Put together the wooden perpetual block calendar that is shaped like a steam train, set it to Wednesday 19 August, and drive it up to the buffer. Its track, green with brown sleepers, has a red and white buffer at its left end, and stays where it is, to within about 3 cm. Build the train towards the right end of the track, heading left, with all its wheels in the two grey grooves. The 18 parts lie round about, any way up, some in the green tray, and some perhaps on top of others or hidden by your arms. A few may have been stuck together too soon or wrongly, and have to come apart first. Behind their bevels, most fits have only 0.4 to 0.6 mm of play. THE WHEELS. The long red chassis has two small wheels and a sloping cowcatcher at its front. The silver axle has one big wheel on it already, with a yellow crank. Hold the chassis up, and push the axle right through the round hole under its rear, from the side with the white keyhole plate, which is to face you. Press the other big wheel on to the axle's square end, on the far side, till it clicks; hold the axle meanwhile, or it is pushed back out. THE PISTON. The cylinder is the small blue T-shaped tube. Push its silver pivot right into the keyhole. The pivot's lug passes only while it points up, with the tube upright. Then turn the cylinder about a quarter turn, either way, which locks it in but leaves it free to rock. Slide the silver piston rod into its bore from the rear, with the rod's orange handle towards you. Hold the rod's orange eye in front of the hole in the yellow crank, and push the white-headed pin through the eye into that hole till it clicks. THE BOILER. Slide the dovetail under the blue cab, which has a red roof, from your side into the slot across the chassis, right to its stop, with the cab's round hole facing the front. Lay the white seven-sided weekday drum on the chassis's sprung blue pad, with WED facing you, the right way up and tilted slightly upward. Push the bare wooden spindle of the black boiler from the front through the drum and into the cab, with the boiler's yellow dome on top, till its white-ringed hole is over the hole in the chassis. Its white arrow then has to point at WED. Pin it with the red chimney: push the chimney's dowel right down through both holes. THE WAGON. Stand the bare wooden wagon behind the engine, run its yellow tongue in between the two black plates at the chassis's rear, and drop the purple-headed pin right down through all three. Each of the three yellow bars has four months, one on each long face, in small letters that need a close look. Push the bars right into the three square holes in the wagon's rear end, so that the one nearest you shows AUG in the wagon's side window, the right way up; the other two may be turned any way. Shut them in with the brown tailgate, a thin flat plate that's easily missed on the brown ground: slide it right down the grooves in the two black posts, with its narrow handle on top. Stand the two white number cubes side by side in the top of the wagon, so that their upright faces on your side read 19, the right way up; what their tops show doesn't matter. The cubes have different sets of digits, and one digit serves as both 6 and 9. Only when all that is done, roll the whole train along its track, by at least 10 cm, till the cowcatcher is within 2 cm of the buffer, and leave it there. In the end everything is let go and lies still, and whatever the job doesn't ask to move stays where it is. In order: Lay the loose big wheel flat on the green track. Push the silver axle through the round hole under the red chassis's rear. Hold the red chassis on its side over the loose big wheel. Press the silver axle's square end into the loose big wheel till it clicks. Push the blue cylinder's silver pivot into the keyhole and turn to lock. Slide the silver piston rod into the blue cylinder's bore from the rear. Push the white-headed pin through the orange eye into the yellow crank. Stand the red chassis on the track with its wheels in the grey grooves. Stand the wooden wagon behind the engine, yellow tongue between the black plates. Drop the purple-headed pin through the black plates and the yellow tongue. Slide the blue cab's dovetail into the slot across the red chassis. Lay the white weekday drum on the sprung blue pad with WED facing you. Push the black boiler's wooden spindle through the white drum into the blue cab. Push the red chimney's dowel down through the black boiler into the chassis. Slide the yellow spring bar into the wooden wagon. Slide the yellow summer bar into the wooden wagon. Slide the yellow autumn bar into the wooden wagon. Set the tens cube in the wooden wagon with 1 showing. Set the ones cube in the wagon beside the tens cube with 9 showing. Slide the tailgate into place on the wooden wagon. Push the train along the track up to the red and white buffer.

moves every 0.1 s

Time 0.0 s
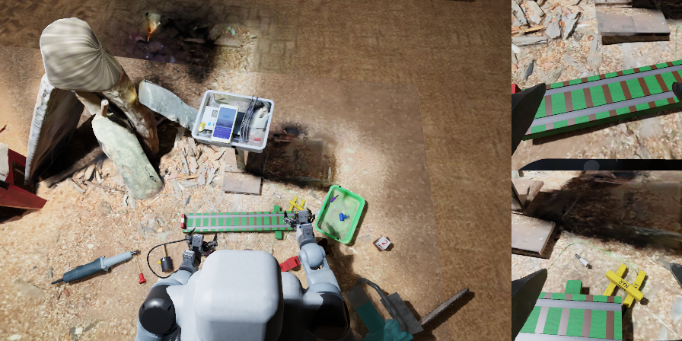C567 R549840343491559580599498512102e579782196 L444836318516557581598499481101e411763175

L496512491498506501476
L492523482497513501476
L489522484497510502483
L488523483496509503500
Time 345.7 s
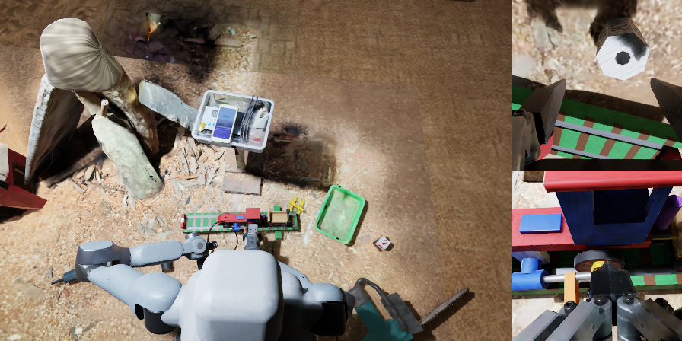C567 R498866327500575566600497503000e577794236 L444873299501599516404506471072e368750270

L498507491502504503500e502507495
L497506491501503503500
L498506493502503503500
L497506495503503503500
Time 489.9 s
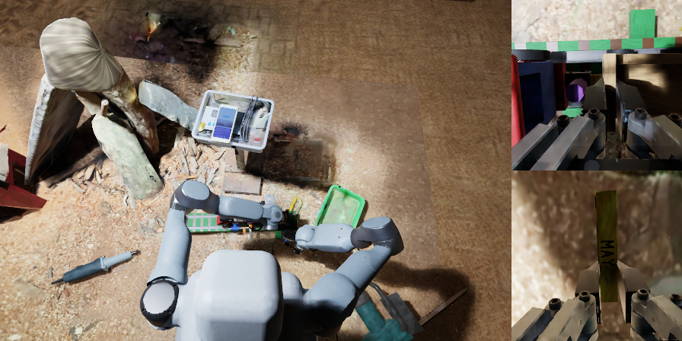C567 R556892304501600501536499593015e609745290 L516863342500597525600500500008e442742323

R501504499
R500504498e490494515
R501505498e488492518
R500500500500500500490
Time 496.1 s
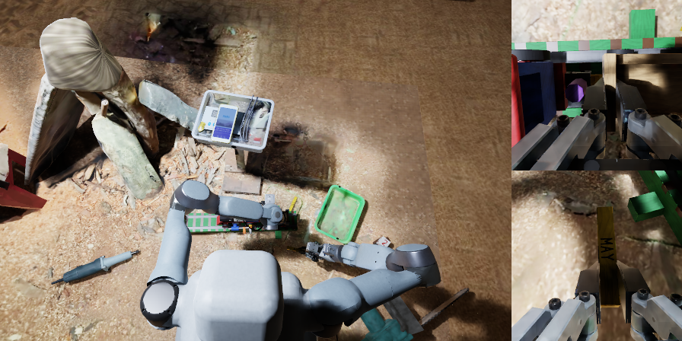C567 R554872299434573515521499598015e627734266 L516863342500597525600500500008e442742323

R505476534500489502490e501493503
R506482540500490501490
R505489528501495500490
R504494528501496501490
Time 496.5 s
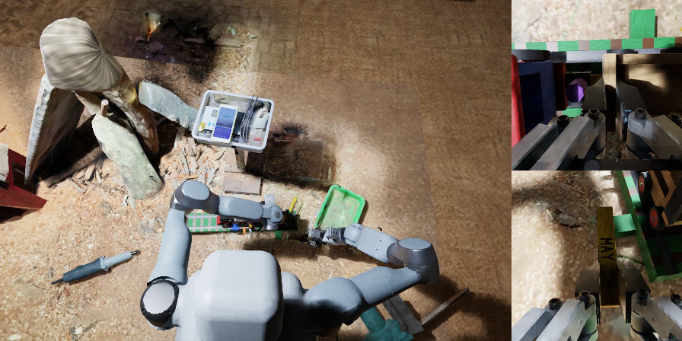C567 R555866311431572507510500600015e626732269 L516863342500597525600500500008e442742323

R506498529499494501490
R507498535501495500490
R506499528
R505502517500499500490e495509504
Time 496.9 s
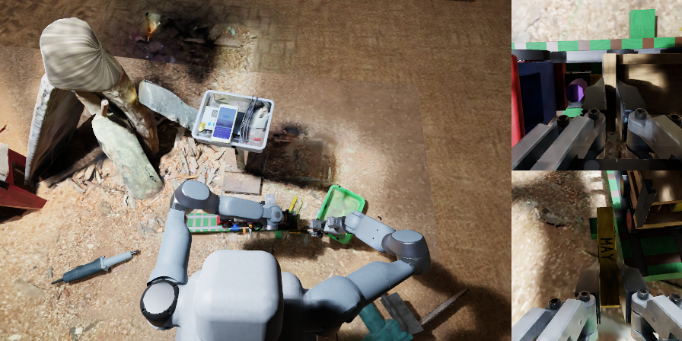C567 R557866321430572502504501600015e623735275 L516863342500597525600500500008e442742323

R503502516500498500490e495510504
R502502517
R503502517500498501490
R503502516
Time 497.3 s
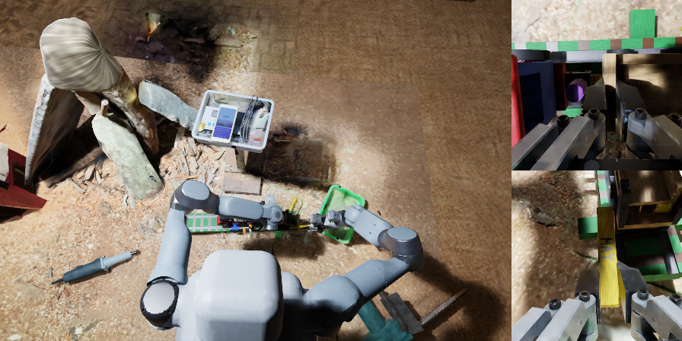C567 R558866327430571500502501600015e620738278 L516863342500597525600500500008e442742323

R504503516
R504502512500499500490
R503501509
R502501507e499506498
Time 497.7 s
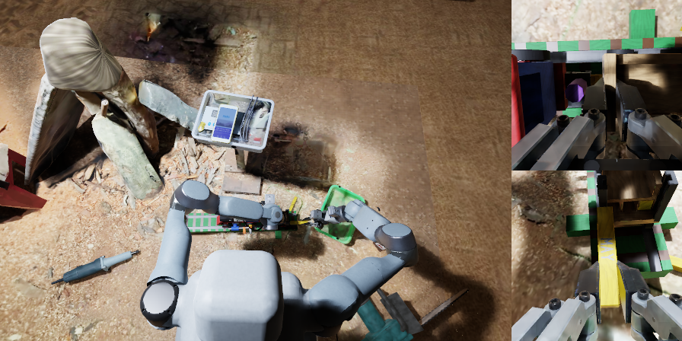C567 R559867331430571499500501600015e618740281 L516863342500597525600500500008e442742323

R501501506e499506497
R501501507500499500490
R502501508
R501500509
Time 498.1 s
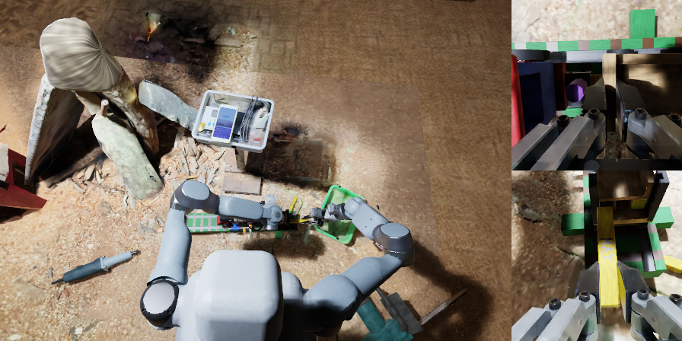C567 R559868334430571498499501600015e616742281 L516863342500597525600500500008e442742323

R502500506
R501500503
hold
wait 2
R498498502501495496509
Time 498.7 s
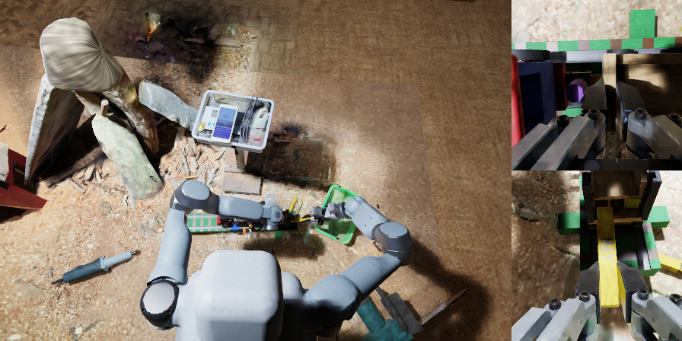C567 R559868334431572498498501600015e616742282 L516863342500597525600500500008e442742323

R496496504501491492500
R491493508502490491500
R491493507502489491500
R493496504501491493500
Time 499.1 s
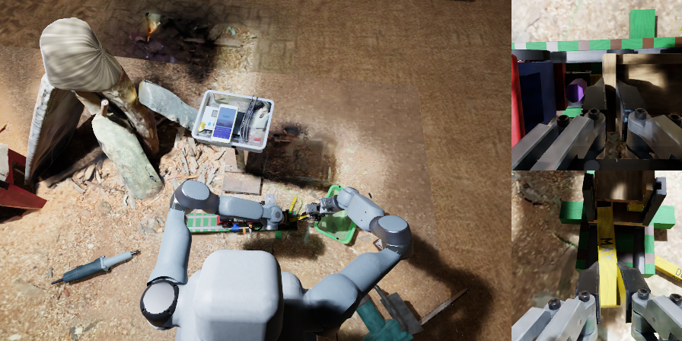C567 R557866337441580490484500599015e614738286 L516863342500597525600500500008e442742323

R494498503500493495500
R499503500500497497500
R501505499
R502506498
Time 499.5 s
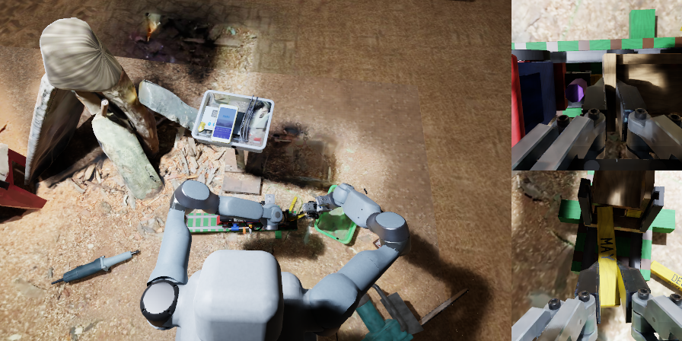C567 R556867338444582488480501598015e613738289 L516863342500597525600500500008e442742323

R502507497
R501506498
R502506498
R501504499
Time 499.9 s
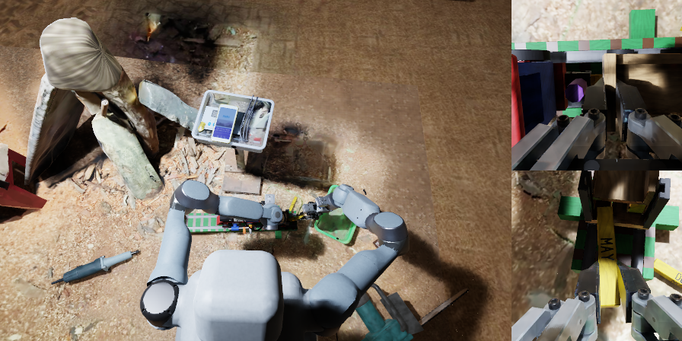C567 R556868338444582488480501598015e612739289 L516863342500597525600500500008e442742323

R501503499
R501502499
R501502498
R501502498
R501502498
R501501498
R501501498
R501501498
R502501499
R502501499
R501501499
R501501499
R502501499
R502501499
R502501499
R501501499
R501501499
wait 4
R501501498
R500500498
R499500497
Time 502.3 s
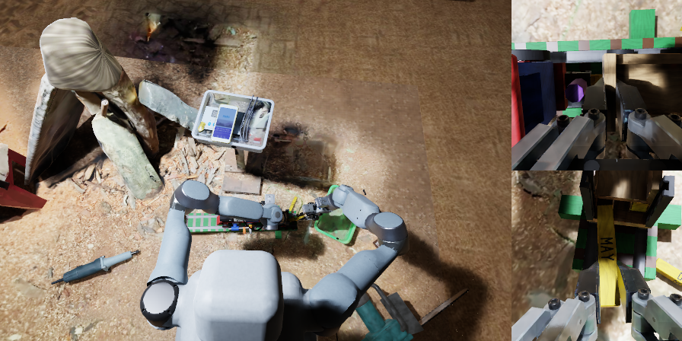C567 R556869337444582488480501598015e612739289 L516863342500597525600500500008e442742323

R499500497
R498499499
R498499500
R498499501
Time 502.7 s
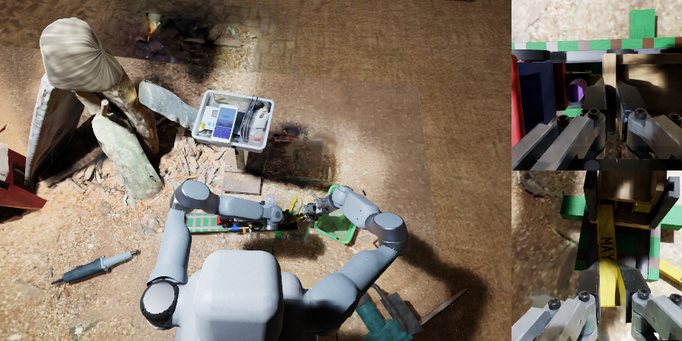C567 R556869336444582488480501598015e612739289 L516863342500597525600500500008e442742323

R498499502
R498499503
R498499503
R498499503
R498499502500502500500
R498499501500503501500
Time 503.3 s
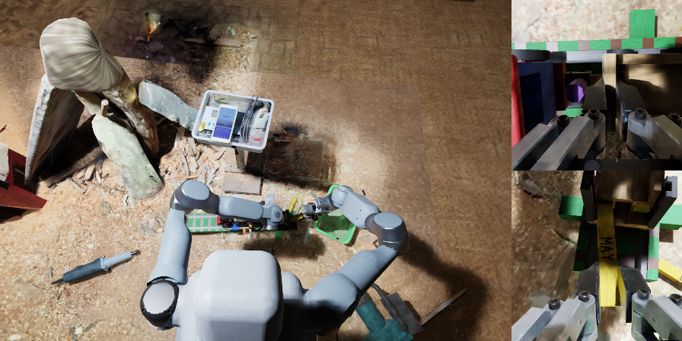C567 R555869337445582488482501598015e612739289 L516863342500597525600500500008e442742323

R498499500500504501500
R498499499500504501500
R498498499501504500500
R497498499501504500500
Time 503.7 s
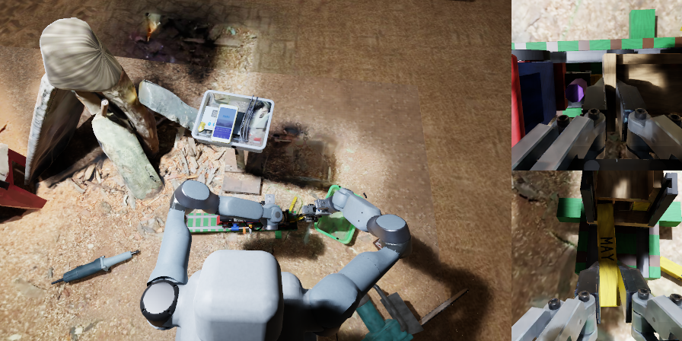C567 R555870336444582492487501599015e614739287 L516863342500597525600500500008e442742323

R497498499500503501500
R497498499500503501500
R498498500500504501500
R497498500500504501500
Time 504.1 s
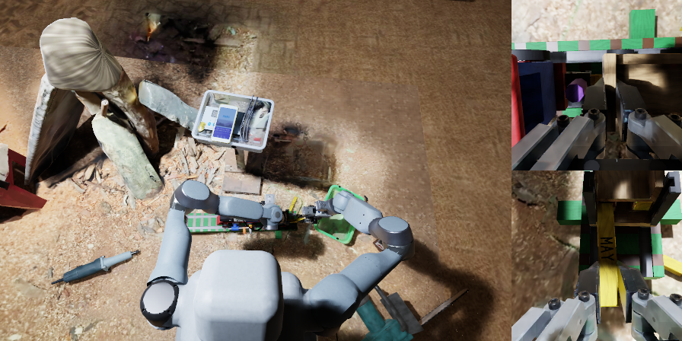C567 R555870335443582494492501600015e615738285 L516863342500597525600500500008e442742323

R496498501501503502500
R495498501501502502500
R495498500500502502500
R495498500500502502500
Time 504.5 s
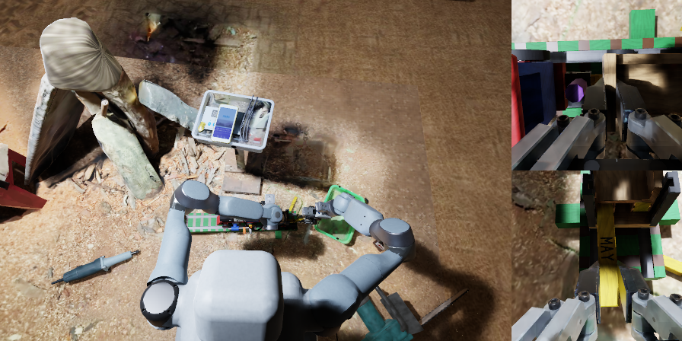C567 R555870335442581496495501600015e616738284 L516863342500597525600500500008e442742323

R494499500500502502500
R494499499500502502500
R493498499500503502500
R493498500
